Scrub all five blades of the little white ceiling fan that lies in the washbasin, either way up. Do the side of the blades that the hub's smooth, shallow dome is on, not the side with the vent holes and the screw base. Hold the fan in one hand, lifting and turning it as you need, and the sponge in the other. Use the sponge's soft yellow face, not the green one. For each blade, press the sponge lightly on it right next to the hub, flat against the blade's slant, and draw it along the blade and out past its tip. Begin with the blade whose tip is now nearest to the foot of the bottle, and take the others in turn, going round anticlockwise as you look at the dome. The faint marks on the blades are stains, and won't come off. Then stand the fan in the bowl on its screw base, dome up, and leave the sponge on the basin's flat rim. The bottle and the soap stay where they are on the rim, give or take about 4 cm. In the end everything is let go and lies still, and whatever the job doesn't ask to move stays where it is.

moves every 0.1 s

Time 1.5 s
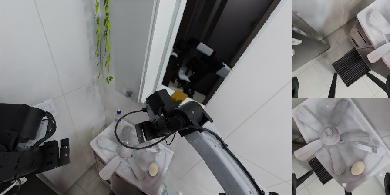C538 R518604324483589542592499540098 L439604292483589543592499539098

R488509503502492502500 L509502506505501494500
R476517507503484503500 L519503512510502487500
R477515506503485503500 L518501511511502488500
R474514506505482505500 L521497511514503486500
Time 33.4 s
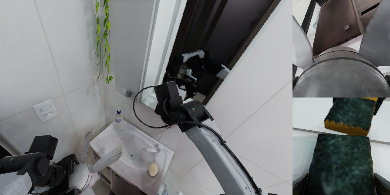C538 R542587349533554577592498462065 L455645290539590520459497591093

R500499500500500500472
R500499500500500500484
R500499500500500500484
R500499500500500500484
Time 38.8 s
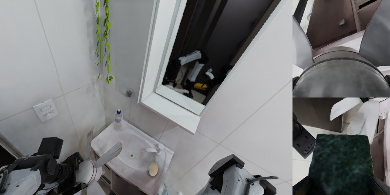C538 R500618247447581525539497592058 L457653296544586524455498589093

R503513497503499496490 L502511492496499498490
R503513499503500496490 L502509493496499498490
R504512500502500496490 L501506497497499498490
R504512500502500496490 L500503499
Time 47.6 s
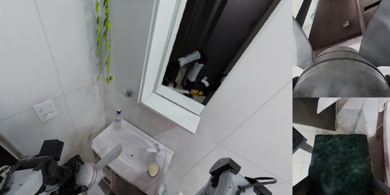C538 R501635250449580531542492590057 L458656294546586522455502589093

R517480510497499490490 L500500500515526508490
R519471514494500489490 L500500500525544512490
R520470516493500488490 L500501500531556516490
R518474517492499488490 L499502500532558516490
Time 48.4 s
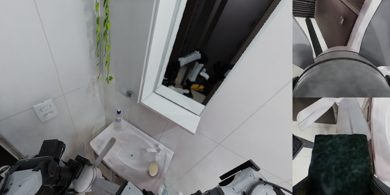C538 R504615263457587524550501586057 L458655295546586523527462588093

R475505504494492500490 L495504501505508505490
R465512504495492501490 L496504501503505504490
R455517509496494503490 L496504501502504504490
R462516505497494502490 L496504501502503503490
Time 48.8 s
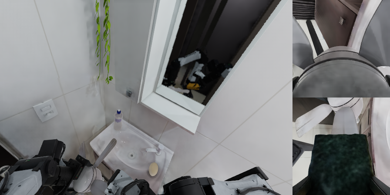C538 R498617268457588522550503587057 L458655295546586523530460587093

R462520506497493502490 L496504501502503503490
R460522509497494502490 L496504501501502503490
R458526514497496502490 L496504501
R457531515497496501490 L497503501
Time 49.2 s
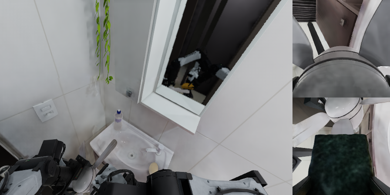C538 R490621273458588522550502587057 L458655294545586523533460585093

R458531515497496502490 L498503501
R460529515497496502490 L500502500
R469521508497496502490 L500502500
R475522505497496502490 L500502500
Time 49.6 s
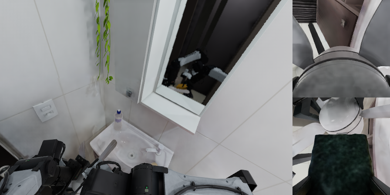C538 R481628279459588523551501586057 L457655294544587523534460585093

R480523503497496502490 L501502500
R483527504497497501490 L501502500
R484527504497498500490 L501502500
R485520502497497501490 L501502500
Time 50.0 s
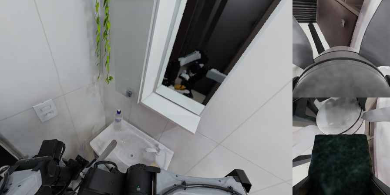C538 R479633280459588523551501586057 L457655294544587523534460585093

R488518501496498501490
R491518500496498501490
R494521499496498500490
R495522498496498499490
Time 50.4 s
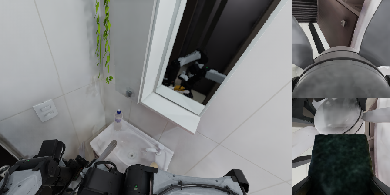C538 R479635281460588524551501586057 L457656294544587523534461586093

R495521498496498500490
R494519499496499500490
R494516499496499500490
R493513499496498501490
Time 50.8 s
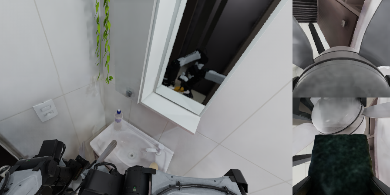C538 R479637281461589523551500586057 L457656294544587523534461586093

R493512499497498501490
R493513499496498501490
R493512498496498501490
R493512498496498500490
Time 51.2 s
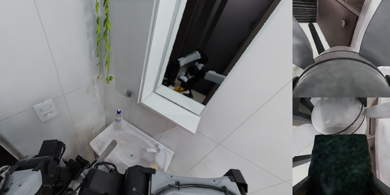C538 R479638281460589523551501586057 L457656294544587523533461586093

R494510498497498500490
R495507498
R498504498
R500503498
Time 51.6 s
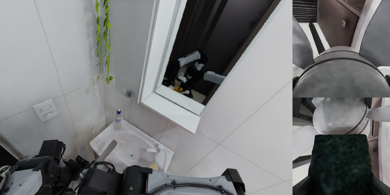C538 R477640281459589521550503586057 L457656294544587522533461586093

R501502499
R502502499
R502501500
R502501500
R502501500
R502501500
R502501500
R502501500
R502501500
R502501500
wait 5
R508500499500502498490
R514500498500504497490
R519497494500504497490
R524494491500504497490
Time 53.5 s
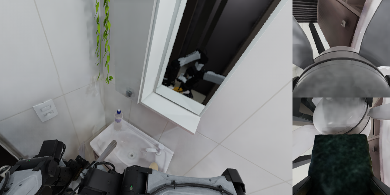C538 R478640281459589521551504586057 L457656294544587522533461586093

R531491489500504497490
R535490485501503496490
R537491483501503496490
R538492483501503496490
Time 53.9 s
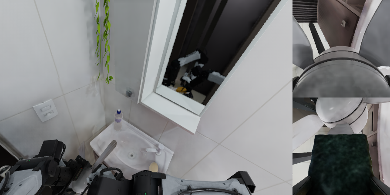C538 R484636277459588522552503586057 L457656294544587522533461586093

R538493485501503496490
R538494485501504497490
R538495486502504498490
R538497486502504499490
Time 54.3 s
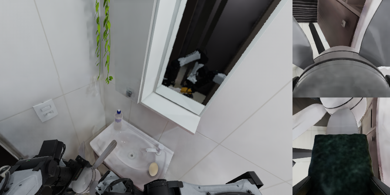C538 R492632271456587523551503586057 L457656294544587522533461586093

R538498486502504499490
R538498487503504500490
R536499488503504500490
R533500491503504500490
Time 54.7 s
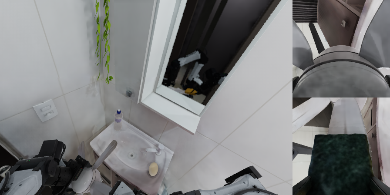C538 R500631265453585524550503587057 L457656294544587522533461586093

R529501494502505499490
R524501496501504499490
R520501497501503500490
R517500498
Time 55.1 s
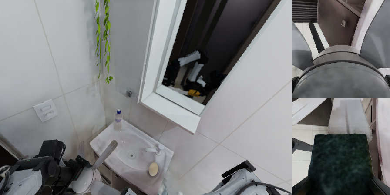C538 R505631262453585525550502587057 L457656294544587522533461586093

R515500497
R511497498501502503490
R507493498501502505490
R505492500502502506490
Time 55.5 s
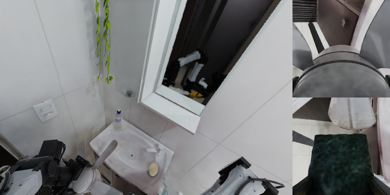C538 R509633259455586523548502588057 L457656294544587522533461586093

R502491503502503506490
R500491505502503506490
R499491506502503506490
R499491506502503506490
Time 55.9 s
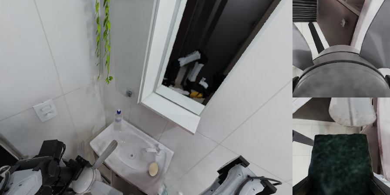C538 R509633259455586523549502587057 L457656294544587522533461586093

R499492505502503505490
R499493504502502504490
R499495503501501503490
R499496501
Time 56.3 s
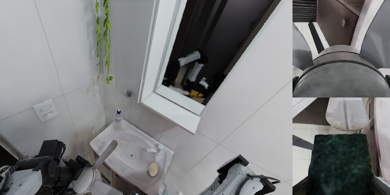C538 R509631260452584526550502586057 L457656294544587522533461586093

R499497500
R499498499
hold
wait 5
R506492504498492496490 L499500500508514504490
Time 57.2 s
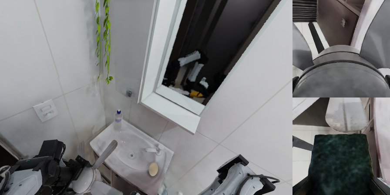C538 R509631260452584526550502587057 L457656294544587522534461585093

R512485508496485492490 L499500500515528508490
R514476513494482493490 L499500500524546513490
R514474514493480494490 L500500500531558516490
R512479511493479495490 L500500500532560517490
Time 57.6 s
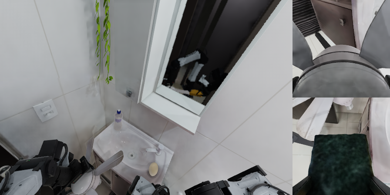C538 R513622268453586519545505589057 L458656294545587523567451556093

R508483507493479496490 L500500500531558516490
R505486504492478497490 L503496503524543512490
R501486504492479499490 L506491506518529507490
R490486510494482503490 L505492506512516504490
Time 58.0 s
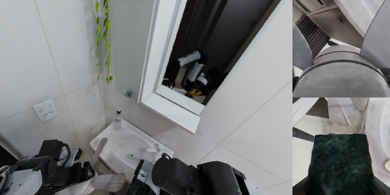C538 R516617275454588513540507591057 L458656294545586523585451518093

R480487514495484505490 L504492506508510502490
R479491508496486506490 L505494504506507501490
R471497507498490507490 L505494504505505500490
R463503508499495507490 L504494503504504500490
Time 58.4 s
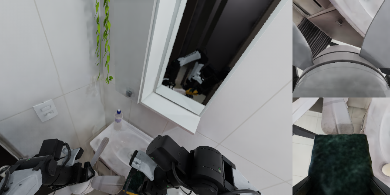C538 R512616281456589508535509593057 L458655295545586524587452512093

R454507515500500508490 L504494503504504500490
R448513515500500507490 L504495503504503500490
R447518514500501507490 L503495503503502500490
R448519513500500506490 L502496502
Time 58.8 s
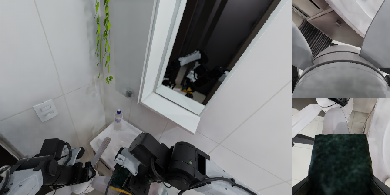C538 R500621285455589506534510594057 L459654295545586524587452508093

R449521512499500506490 L501498502
R451519511500500507490
R455522509499500505490
R467516506499500505490
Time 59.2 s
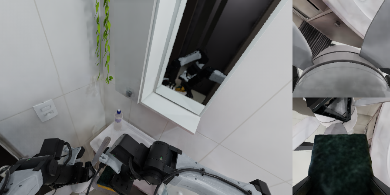C538 R488628287456589506534510594057 L459654295545586525587452507093

R474515504499500505490
R480516502499499505490
R481520501498498503490
R482520500498498502490
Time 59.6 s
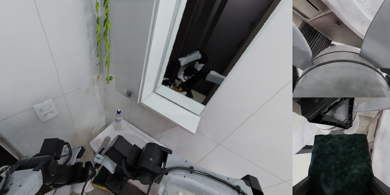C538 R484632288455589506534511593057 L459654296545586525587452507093

R486517499498498503490
R489514497498498503490
R492513497498498503490
R493512496498498503490
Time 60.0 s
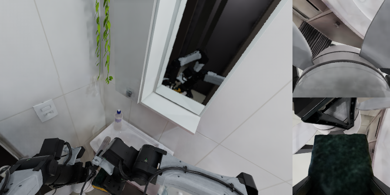C538 R484636288456590506533511594057 L459654296545586525587452507093

R494513496498498502490
R494512496498498502490
R493509496498498503490
R494508496498498502490
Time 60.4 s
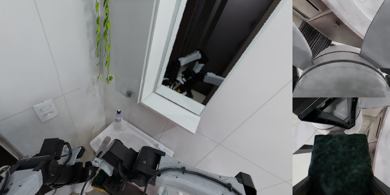C538 R483637288456589505533511594057 L459654296545586525587452507093

R495507496498498502490
R496507496498499502490
R496507497498499502490
R496507497498499502490
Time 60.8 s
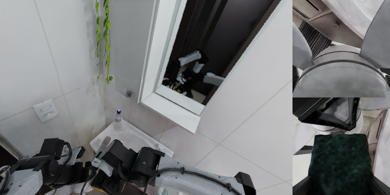C538 R482638288455589506533511594057 L459654296545586525587452507093

R498505497
R500504497
R501503497
R501502496
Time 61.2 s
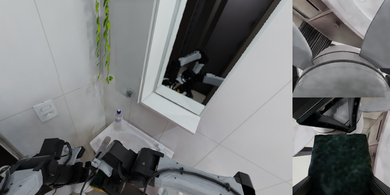C538 R482639288454588506532511594057 L459654296545586525587452507093

R501502497
R501502497
R501501497
R502501497
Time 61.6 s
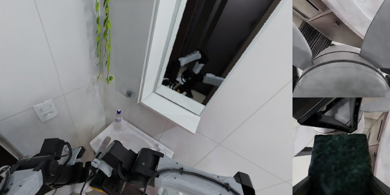C538 R482639288453588505532511594057 L459654296545586525587452507093

R502501498
R502501498
R502501499
R502501499
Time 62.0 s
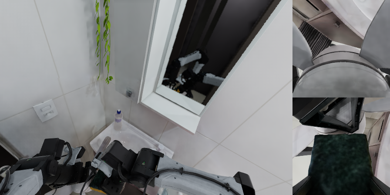C538 R482639287453588504532512594057 L459654296545586525587452507093

R502501499
R502501500
R502501500
hold
R507500499501500498490
R514500498502501497490
R521497494501500496490
R527494491500499496490
R533493489500499495490
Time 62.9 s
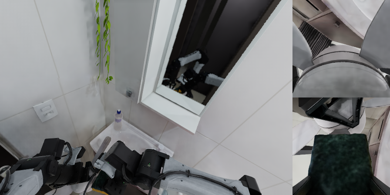C538 R485637286452588505532512594057 L459654296545586525587452507093

R537494488500499495490
R539494489500499495490
R539494489500499495490
R540495490500499495490
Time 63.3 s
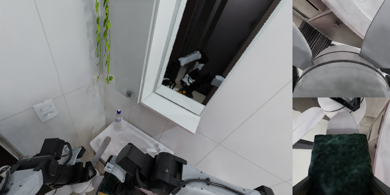C538 R493633283451587504531513594057 L459654296545586525587452507093

R540497490500499495490
R540497490500499496490
R539498491500499496490
R531501494500500495490
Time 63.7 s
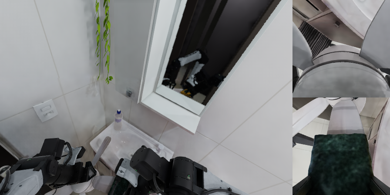C538 R502629279449586504529513595057 L459654296545586525587452507093

R529503495500500495490
R527504495500500495490
R527502495500500496490
R524503496500500495490
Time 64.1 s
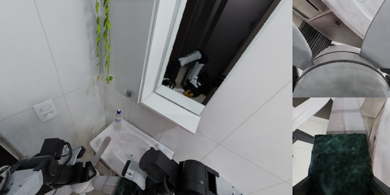C538 R507628278448585504529513595057 L459654296545586525587452507093

R522504498500501495490
R519503500501501495490
R519502500502501496490
R518501501502502497490
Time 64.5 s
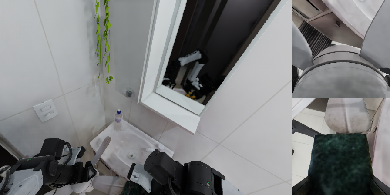C538 R512629276452588502530514594057 L459654296545586525587452507093

R512494504504502502490
R506491507506502504490
R502492507506501504490
R499493507505500503490
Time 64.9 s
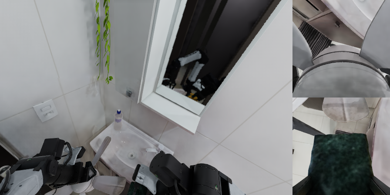C538 R516629275452588503532514594057 L459654296545586525587452507093

R497494508505500503490
R496493508505500503490
R496492508506500504490
R496492508505500504490
